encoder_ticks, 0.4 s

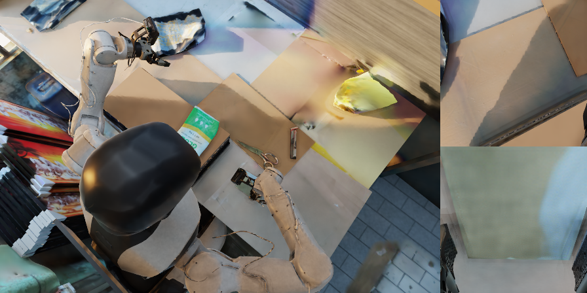R joints 9 -40 -31 -109 -29 -32 55, 338 -202 5, -2 6 -100, 99 17 -1, 99. L joints 77 -49 -123 -106 23 -29 -81, 458 449 269, 75 -30 -58, -38 -93 -1, 120. Camera 125 -174 1198, 20 19 -96, 68 -73 0
2154,1588,1698,812,1713,1679,2673,99,2919,1489,646,846,2311,1713,1129,120

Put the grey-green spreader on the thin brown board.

2146,1587,1699,819,1705,1680,2665,100,2919,1489,646,846,2311,1713,1129,120
